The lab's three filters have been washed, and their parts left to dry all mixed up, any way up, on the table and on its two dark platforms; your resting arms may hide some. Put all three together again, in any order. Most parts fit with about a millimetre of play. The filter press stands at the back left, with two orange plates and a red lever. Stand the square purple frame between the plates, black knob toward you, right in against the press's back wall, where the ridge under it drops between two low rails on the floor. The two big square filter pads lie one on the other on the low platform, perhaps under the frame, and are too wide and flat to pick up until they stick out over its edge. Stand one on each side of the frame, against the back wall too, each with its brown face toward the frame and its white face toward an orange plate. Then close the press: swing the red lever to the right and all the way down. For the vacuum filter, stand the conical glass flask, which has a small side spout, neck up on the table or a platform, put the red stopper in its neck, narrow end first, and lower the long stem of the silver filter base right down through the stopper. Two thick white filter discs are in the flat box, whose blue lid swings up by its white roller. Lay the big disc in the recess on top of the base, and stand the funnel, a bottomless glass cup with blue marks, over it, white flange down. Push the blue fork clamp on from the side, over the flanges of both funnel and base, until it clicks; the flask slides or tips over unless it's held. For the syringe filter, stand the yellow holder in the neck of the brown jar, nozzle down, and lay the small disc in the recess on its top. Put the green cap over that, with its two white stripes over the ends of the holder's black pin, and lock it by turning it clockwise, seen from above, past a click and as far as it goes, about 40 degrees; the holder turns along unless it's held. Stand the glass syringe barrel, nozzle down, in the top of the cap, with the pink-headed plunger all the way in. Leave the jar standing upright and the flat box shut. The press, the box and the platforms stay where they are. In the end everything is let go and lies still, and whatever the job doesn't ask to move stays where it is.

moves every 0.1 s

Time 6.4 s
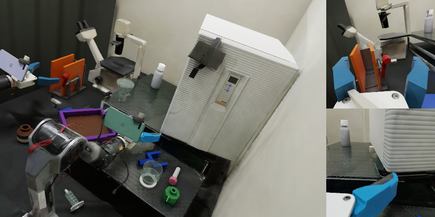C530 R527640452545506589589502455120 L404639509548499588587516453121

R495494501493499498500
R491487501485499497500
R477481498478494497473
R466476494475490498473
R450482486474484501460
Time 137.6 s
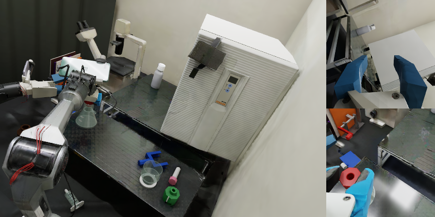C530 R466624453493563577600500510036 L442624478579484559507407465051

R500498498500500500517
R500498498500500500514
R500494500
R500493500
R500493501
R500493501
R500493501
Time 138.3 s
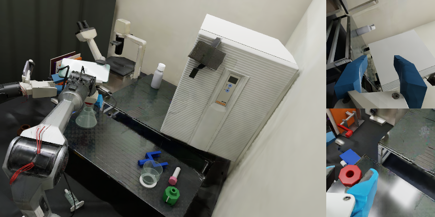C530 R466626452493564576600500510050 L442624478579484559507407465051

R501494500
R501491493 L495499506499498499500
R501487485 L489498511498496499500
R493478487499497499500 L478496522497493497500
R486472493498493498500 L469494531495490495500
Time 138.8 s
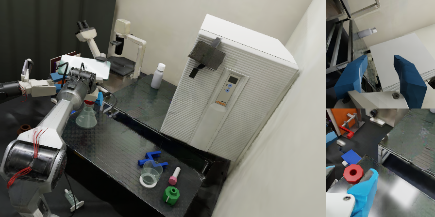C530 R466620449492564576599499510050 L439624482577484562507406466051

R468480514496486495511 L456491540494487493500
R454494533494481493511 L448488545493485491500
R446518541491478492515 L442487546493484490500
R445533540490478492510 L440487545493484490500
R448548531489479492505 L440486542494484490500
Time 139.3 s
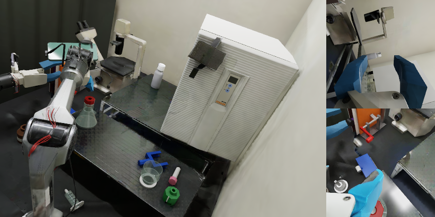C530 R448620463480571567593493536070 L418623501560484578504403478051

R452556523488481492500 L441485539494485490500
R458564512487483492500 L450484532496488491500
R463568505486485493500 L458484525497490492500
R467571497485486493500 L468485518499492494500
R470571492485487493500 L475486513500494495500
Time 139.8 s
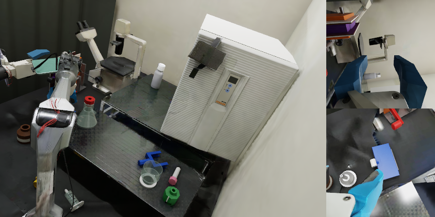C530 R432647467475584547582493557070 L400622512545485588498401484051

R474572486485487493500 L484487508500496497500
R476573481485488494500 L491488504501498497500
R480569480485489494500 L495489502
R483563481487491495500 L497488500
R487549490492494497500 L498488500
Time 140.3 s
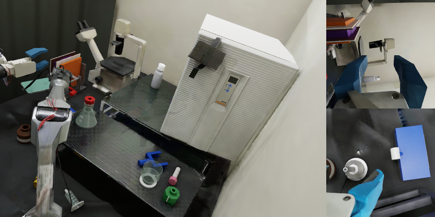C530 R424673461476593527573499569070 L397621514544485589497401485051

R489539496496497498500 L498488500
R492524501 L497489500
R495514501 L498492500
R497508499 L499496500
R498506498
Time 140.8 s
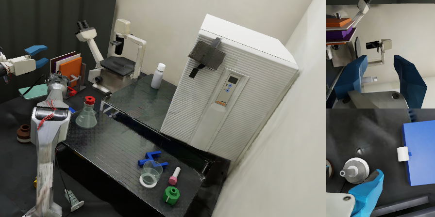C530 R422679461476594525572499570070 L397618514543483589495402483051

R498506498
R498506497
R499506498
R500504499
R500502499
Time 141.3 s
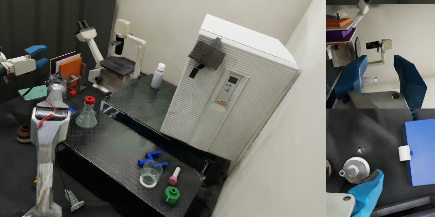C530 R422680460477594525572499570070 L397618514543483589495402483051

hold
hold
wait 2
R498507502
R496514504
R494516504
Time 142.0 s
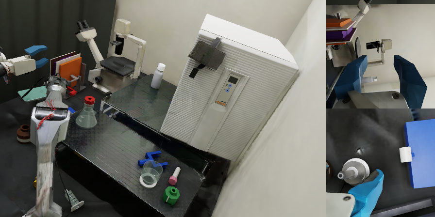C530 R421683461477594525572499570070 L397618514543483589495402483051

R495516504
R496512503
R497508503
R498505502
R500502501
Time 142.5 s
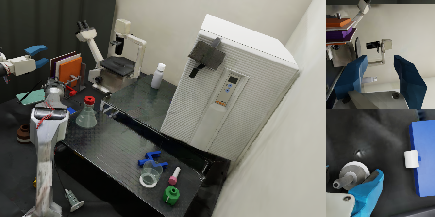C530 R420687462477594525571499570070 L397618514543483589495402483051

hold
hold
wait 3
R500500500500500500460
R500500500500500500460
R500500500500500500460
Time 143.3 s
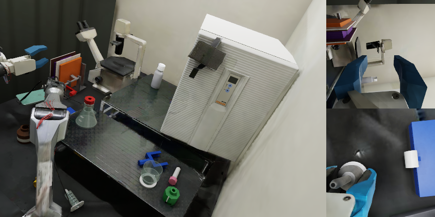C530 R420687462477594525571499570043 L397618514543483589495402483051

R500501500500500500460
R500501500500500500460
R500500500500500500460
R500491499
R500482499
R500474499
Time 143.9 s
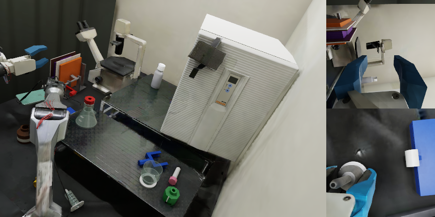C530 R420686461477594523571500570043 L397618514543483589495402483051

R500467500
R498463499502501504490
R497462495503502506490
R500450497508503510490
R502440499512504513490
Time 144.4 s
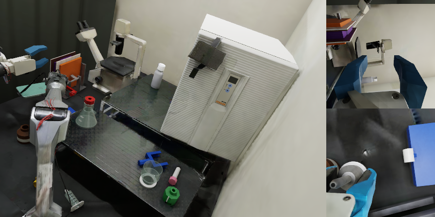C530 R420675458473593526572502569043 L397618514543483589495402483051

R510432517520502511490 L502505492496502497500
R517427534527500508490 L505510485493503494500
R524428547531499504490 L508523471486506487500
R529431551531498501490 L513535460480510481500
R531434554530499499490 L516544449474513474511
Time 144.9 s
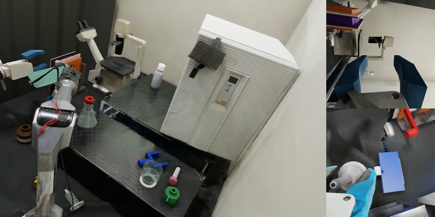C530 R429654471466578552572486568043 L398623504546488588479402498054

R531435555529500498490 L518548444470514470511
R515433553524503509490 L525540441469516467510
R499433550520505519490 L530530440470517464506
R477448530508505528490 L536511451476517467500
R461462511499503531490 L539495462483515471500
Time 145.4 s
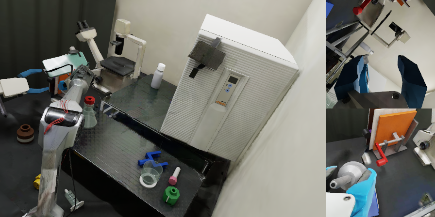C530 R431638488458560568578486561043 L410635482561497579443429541067

R460471499495501527490 L533488485492509481500
R464476493494500523490 L526492503497505490500
R476478494497500515490 L515499510499502497500
R485478497501500509490 L509501506
R492479500503500505490 L505502501
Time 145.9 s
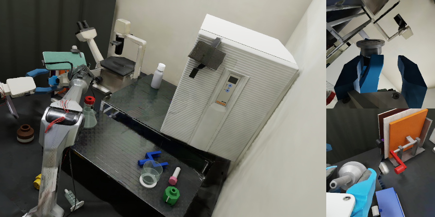C530 R422636487447556564580508560043 L417631482564492576436439547067

R495480501503500503490 L504503499
R496481501503500503490 L504504499
R496481501503500503490 L503504500
R496483501503500502490 L503503499
R497486500 L502501499
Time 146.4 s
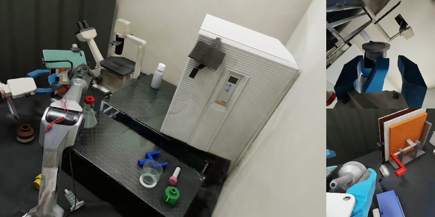C530 R421634487446554564580509560043 L418632482565493576437439548067

R498490500
R499493500
R499496500
hold
hold
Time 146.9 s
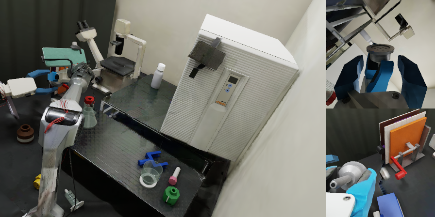C530 R421631487445553565580508560043 L418632482565493576437439548067

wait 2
L506500506
L512499513
L514497515
L513496514
L510498510
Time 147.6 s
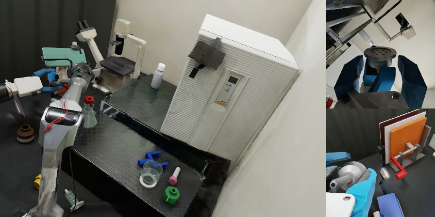C530 R421631487445553565580508560043 L422632487565492576437439548067

L508500507500499500500
L505501504
L502500502
hold
hold
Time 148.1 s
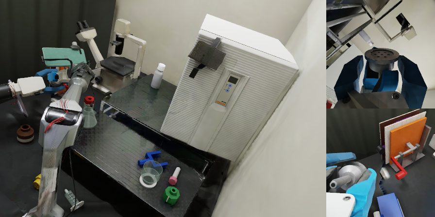C530 R421631487445553565580508560043 L424632488565493576437439548067

hold
hold
hold
L500500500500500500460
L500500500500500500460
